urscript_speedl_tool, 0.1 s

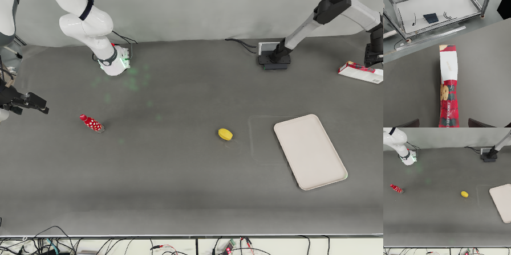R 948 929 715, 61 78 -15, -33 7 -94, 74. Camera 1064, -4 94 33, 100 4 0

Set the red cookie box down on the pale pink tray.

speedl(in_tool([0.000, 0.000, 0.017, -0.01, 0.03, -0.01]), a=5)
rq_move(0)
